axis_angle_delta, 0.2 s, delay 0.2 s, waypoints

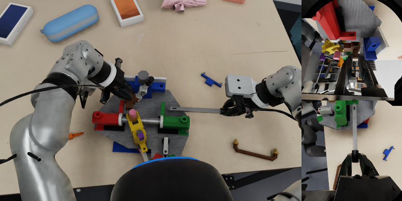R 293 -206 107, 6 56 -82, 98 -17 -4, 17. L 347 41 145, -9 -51 -86, 98 -17 0, 13. Camera 37 23 696, 46 -5 -89, -11 -99 0

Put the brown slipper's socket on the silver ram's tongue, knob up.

right position: 0.0 0.1 0.0; rotation: -0.66 -0.74 0.11 0.8; gripper: 0.0
left position: -0.1 -0.5 -1.4; rotation: -0.93 0.27 -0.23 0.9; gripper: 0.0
